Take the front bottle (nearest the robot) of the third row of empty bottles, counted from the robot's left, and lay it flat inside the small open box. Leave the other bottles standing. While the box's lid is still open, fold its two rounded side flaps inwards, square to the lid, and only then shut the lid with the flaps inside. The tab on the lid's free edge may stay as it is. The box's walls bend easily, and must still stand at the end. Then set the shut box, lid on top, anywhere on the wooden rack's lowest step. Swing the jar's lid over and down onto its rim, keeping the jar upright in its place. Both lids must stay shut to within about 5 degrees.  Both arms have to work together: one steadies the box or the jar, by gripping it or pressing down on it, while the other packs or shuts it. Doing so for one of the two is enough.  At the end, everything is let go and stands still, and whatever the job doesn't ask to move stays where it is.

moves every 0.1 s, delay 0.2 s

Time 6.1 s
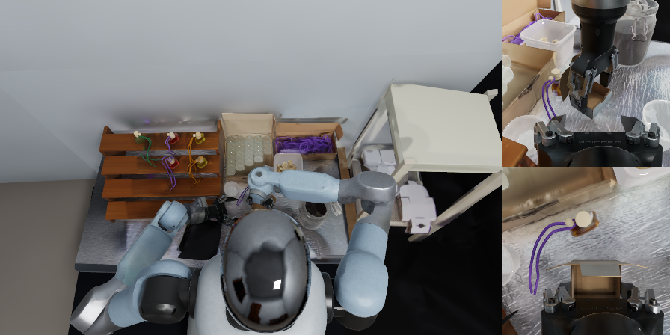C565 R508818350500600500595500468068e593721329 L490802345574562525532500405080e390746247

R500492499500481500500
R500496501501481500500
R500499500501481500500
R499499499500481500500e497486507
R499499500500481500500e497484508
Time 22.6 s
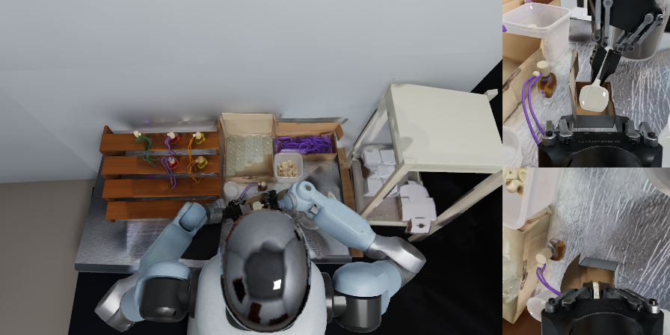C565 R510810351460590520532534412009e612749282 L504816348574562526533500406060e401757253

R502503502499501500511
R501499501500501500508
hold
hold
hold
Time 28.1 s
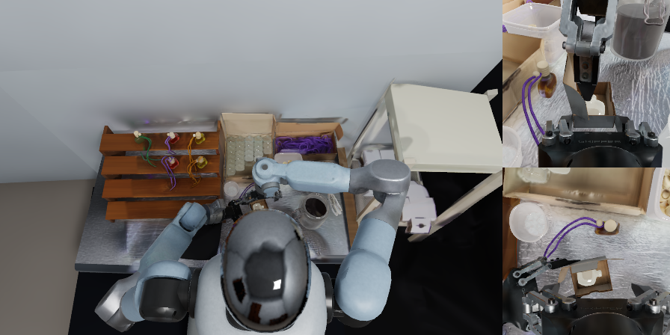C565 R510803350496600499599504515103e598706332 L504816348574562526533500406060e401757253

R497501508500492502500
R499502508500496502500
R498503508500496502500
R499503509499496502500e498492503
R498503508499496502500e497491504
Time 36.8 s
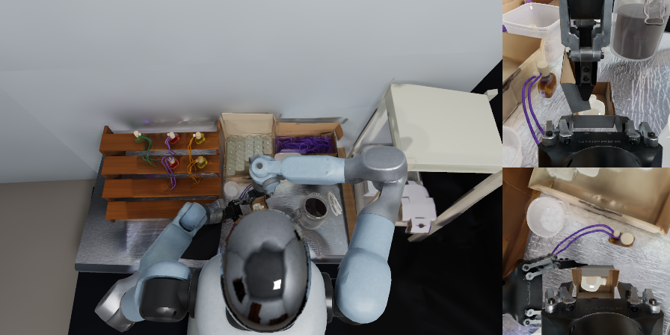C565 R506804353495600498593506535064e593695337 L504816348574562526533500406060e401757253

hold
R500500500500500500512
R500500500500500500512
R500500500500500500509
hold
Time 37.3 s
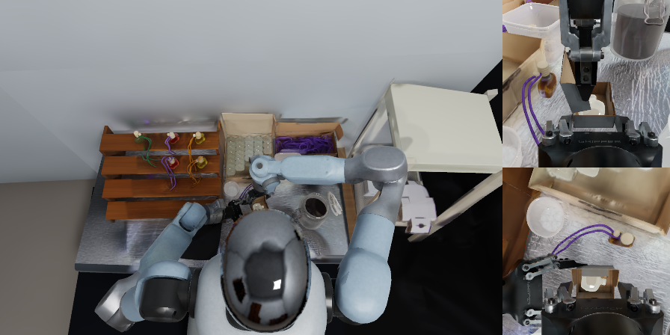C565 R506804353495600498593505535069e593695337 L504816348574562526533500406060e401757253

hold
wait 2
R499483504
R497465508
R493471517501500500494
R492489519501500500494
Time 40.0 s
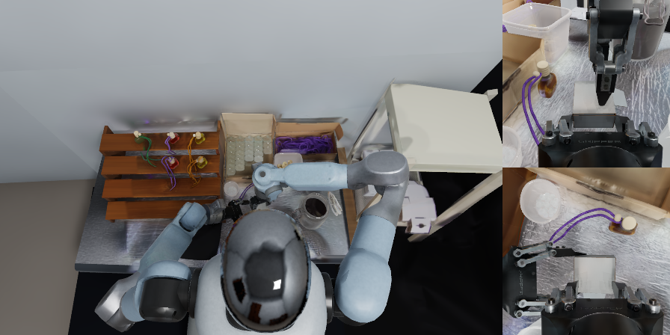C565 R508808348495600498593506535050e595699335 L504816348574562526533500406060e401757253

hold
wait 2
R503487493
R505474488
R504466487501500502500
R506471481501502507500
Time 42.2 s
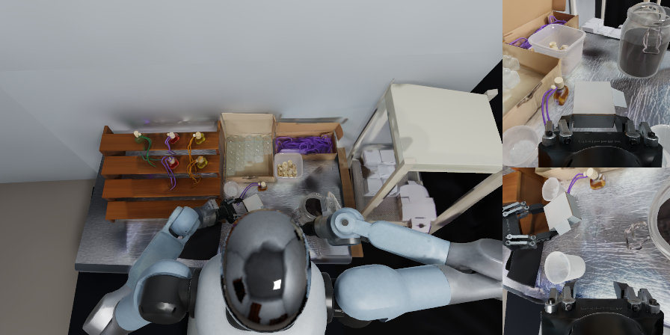C565 R531788317447584513585552509055e643689267 L496800346569562537546500411060e397751241

R527501498500510508505 L472490488500487500500e496475461
R528503497499510506500 L475492486500489500500
R529503497499511507500 L474492488500488500500
R532502498500512510500 L469491488500484500500
R528505498499510506500 L478494490500489500500
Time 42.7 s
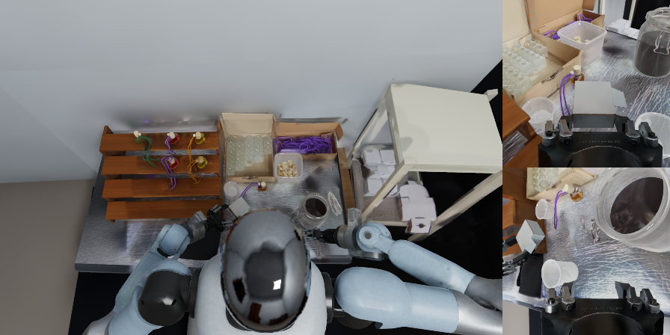C565 R543787315439576522577563495059e642680244 L483796340561562550563500422060e396741223

R529505499499510506500e495483488 L480496492500488499500e509482473
R530500500501513511500e495482490 L473496495500484500500e516481469
R539505501500515511505 L472500492499482500500
R537506501499515510505 L473500496500482500500
R533505504500515511505 L474502498500482500500
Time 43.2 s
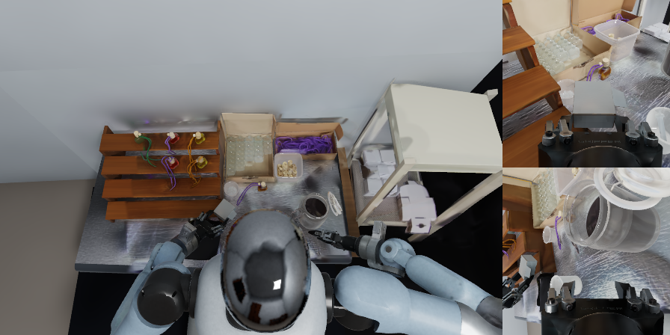C565 R556786315432563536562577482060e639673234 L470794337546562563581500441060e403732206

R531505504500515511500 L474502499500482500500
R528506506500514511500 L475502499500481500500
R525505508501514512500 L475502499501481500500
R522506509501514512500 L476504501500483499500e520500491
R520507509500514511500 L474506504500484499500e511504498
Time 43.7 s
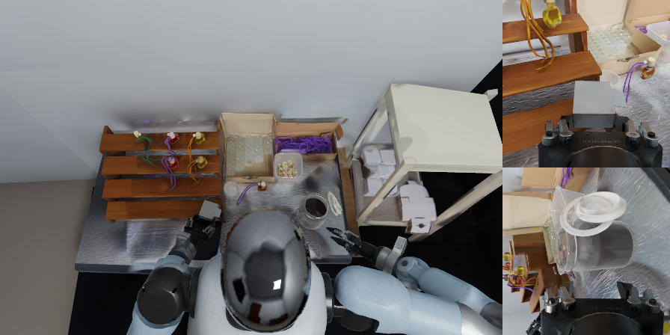C565 R570787318431547556537588470065e639672235 L456795337522562575596501471060e419730194

R518506510501513511500 L471509509500485500500
R517505510501513511500e506514528 L471511512500487500500
R512506505500508507500 L481507509500492500500e494509508
R511505505500508507505 L488509507500496500500e483505510
R515502511502512510505 L493513507
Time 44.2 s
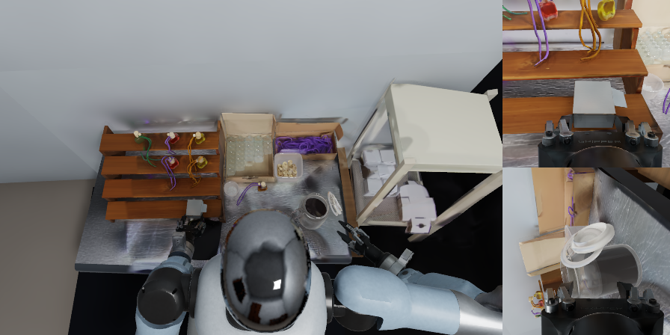C565 R579788323439532572510594467065e642678245 L442799340502562578600500497060e427734193

R515505510501513512505 L495510505
R514506509501512511500 L498503503
R509505505500507506500 Le487498504
R501505505500503503500 Le485497504
R499503508500503503500
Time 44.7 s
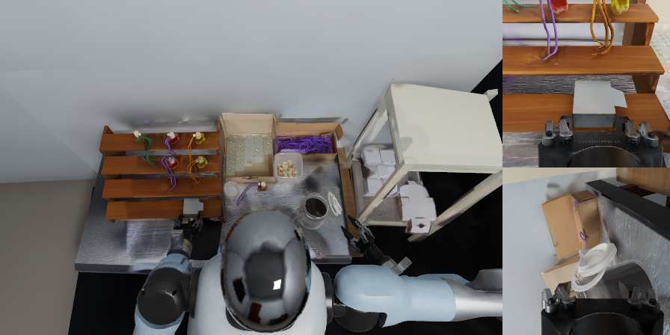C565 R586788328450519584486595471071e644686256 L440802342501562578600500499060e423736196

R496503509500503503500
R498502507501503503500
R497501507501502503500
R498503506500502502500 Le489497503
R498502507500503502500 Le489497503
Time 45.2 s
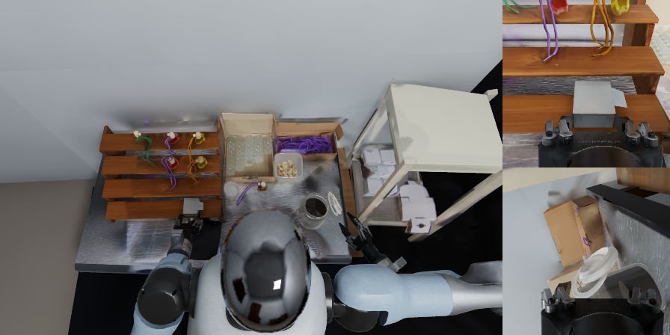C565 R585789332454515587479594473071e644690261 L440802343501562578600500499060e420735197

R498501505
R498500502
hold
hold
hold
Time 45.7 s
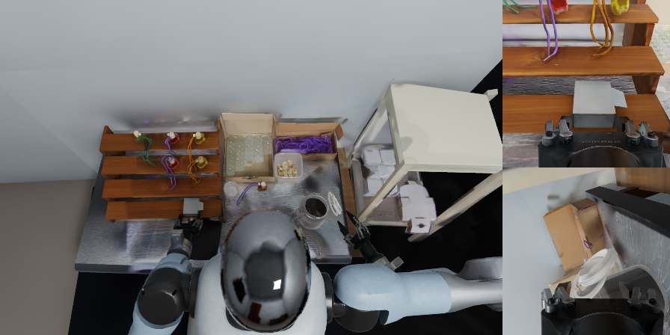C565 R584790334456515589477593473071e643692263 L440802342501562578600500499060e418735198

hold
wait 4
R494501511 L500500500500499500514
R488502521500499500500 L500500500500499500508
R487500524502498499500 L500500500500500500517
R492501522503498498500 L499500500500500500511
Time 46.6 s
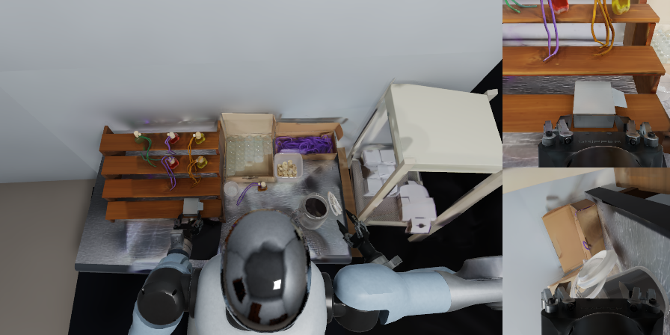C565 R583791336456515589477593473071e643693264 L440802342500562578600500500065e417735198

R505501513505498491494 L499500500500500500509
R516498507508497485494e502495488 L499500500e493498502
R520494503509498483488e503491482 L500489490e492484493
R520492504509498482488 L501478480
R516489503509498483488 L500471475
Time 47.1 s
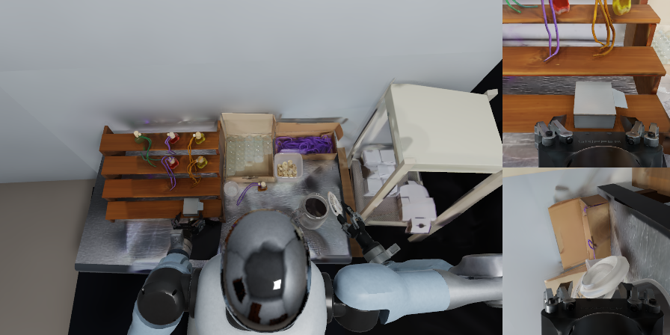C565 R583790344454513588492598481065e643693264 L439801342500562578600500500079e417733197

R515486504509498483492 L500470476
R511484504509498483495 L501471475
R510481504510498484500 L501471475
R507480503510497484500 L500483485
R505480503509497483500 L500494495
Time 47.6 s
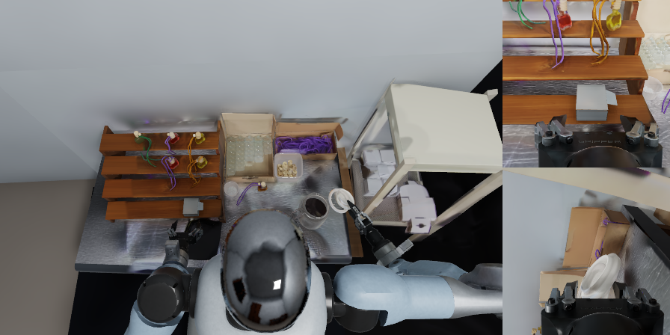C565 R590784344455514588523597496051e644687257 L440788330500562578600500500079e416717188

R502479502509498484500
R500478501510498484500
R497479500510497484500
R496479499510497484500
R493479499510498484495
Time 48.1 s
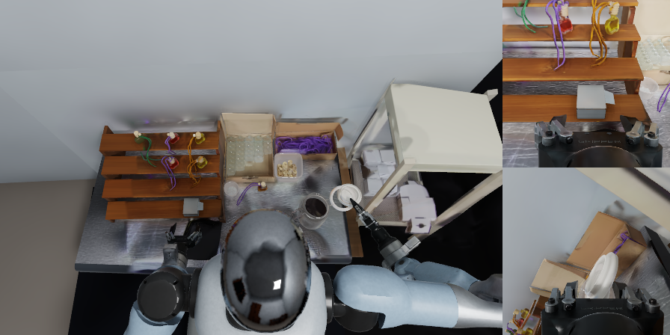C565 R592775344454515588552585513051e643680249 L440786328500562578600500499079e416710186

R491479498510498484495
R488481497509497485500
R487483496509497485500
R485484495509497484500
R483486495509497484500
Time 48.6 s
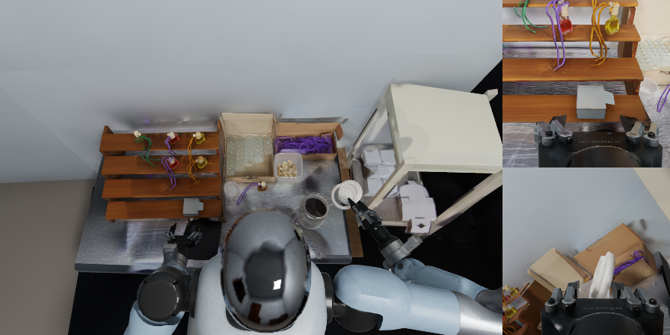C565 R588767343455514588573562528047e642675242 L440786328500562578600500500079e416710186

R482489495509497485500
R482492496509498485500
R482496497510498485504
R481498497510497485500
R482502498509498485505
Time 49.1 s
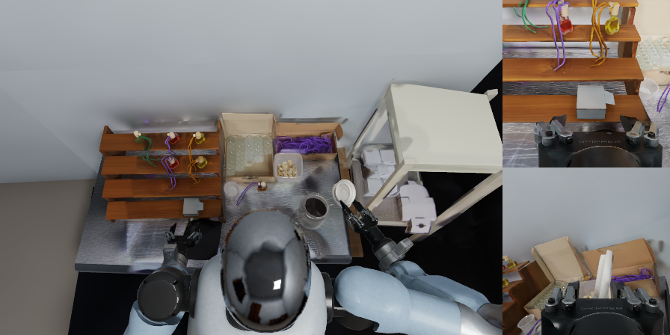C565 R580762341454514588586531540047e640675234 L440786328500562578600500500079e416710186

R482505498509498484500
R481508497509497484500
R482509496508497485500e500516499
R485511496508498485500e499518495
R488511497509498484500
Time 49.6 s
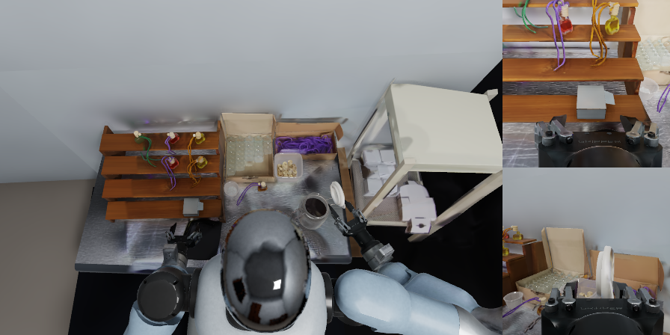C565 R571765340454514588588497547052e640681232 L440786328500562578600500500079e416710186

R489514499509498484509
R492517499509498484509
R496515498507497487511e498517494
R500513497505497491506e494515484
R504510495502497495500
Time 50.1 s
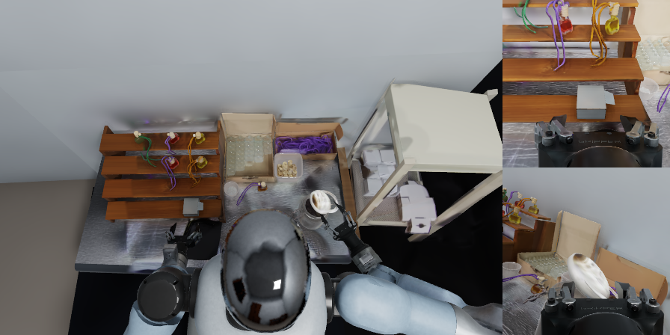C565 R565771338453513587580465548060e640689233 L440785328500562578600500500079e416710186

R505508492500497498500
R505505489500495499500e499496496
R505504487500495500500
R509499481500493500500
R510497476500491499500
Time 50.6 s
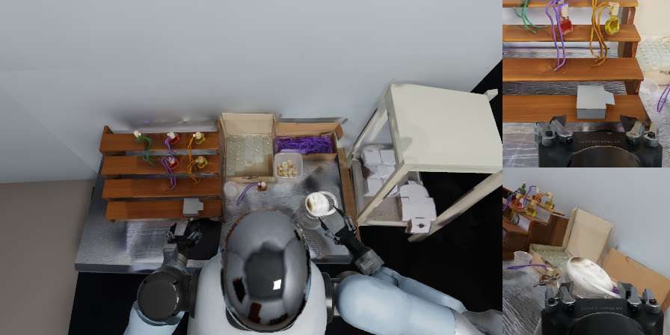C565 R566774334447514584574459553065e638691229 L440785328500562578600500500079e416710186

R510499480500493498500
R509498484500494499500
R508495487500494500500e422567388
R508491491502495501500e424567410
R507490492503495501500e437556442
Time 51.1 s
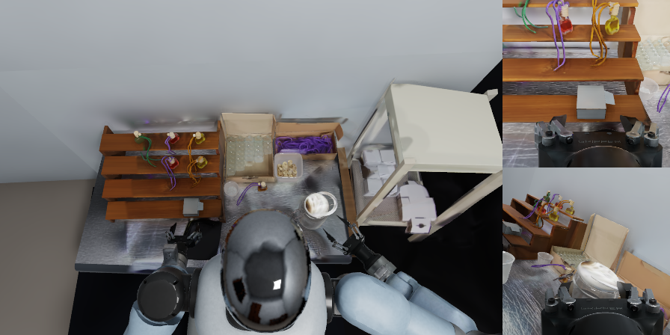C565 R568774324437516576566460564065e631691215 L440785328500562578600500500079e416710186

R507493494502497501500e457539468
R508496497502499500500
R505498496501498499500
R505498495500498500500
R504497496500498500500
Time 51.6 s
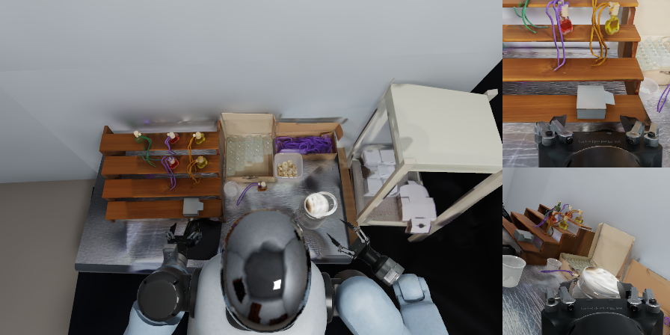C565 R570771319431514571561459568065e609710192 L440785328500562578600500500079e416710186

R503499498e490510496
R502500501e492509497
R502501502
R502501501
R502501501
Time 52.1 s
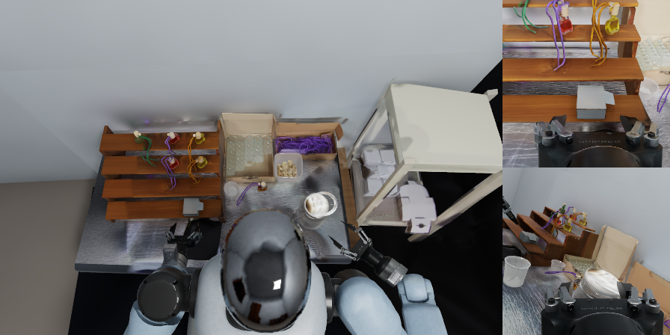C565 R570770318429514569559459569065e606713191 L440785328500562578600500500079e416710186

hold
hold
hold
hold
hold
hold
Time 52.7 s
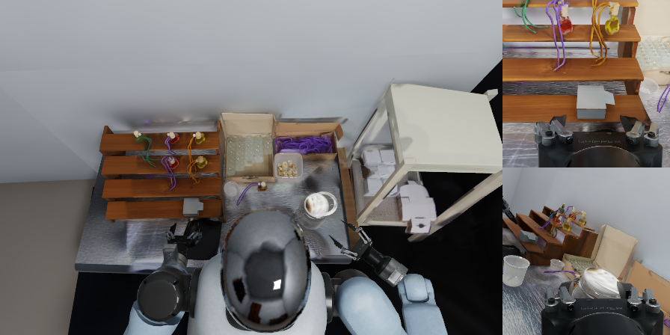C565 R571770318429514569559459569065e605713191 L440785328500562578600500500079e416710186

hold
hold
hold
hold
hold
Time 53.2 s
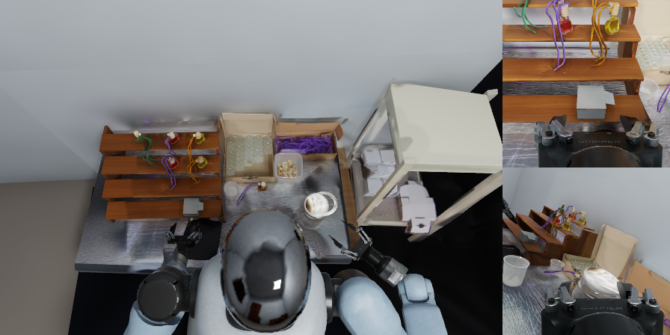C565 R571770318429514569560459569065e605713191 L440785328500562578600500500079e416710186

hold
hold
hold
hold
hold
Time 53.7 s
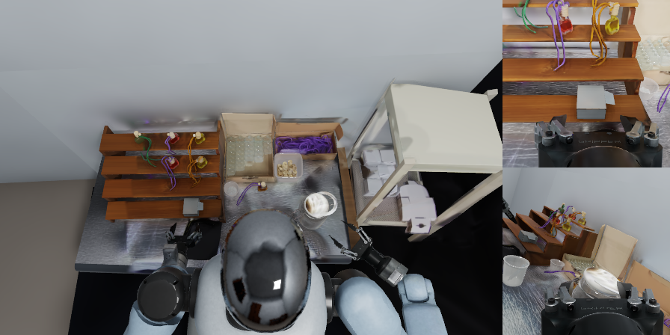C565 R571770318429514569560459569065e605713191 L440785328500562578600500500079e416710186

done
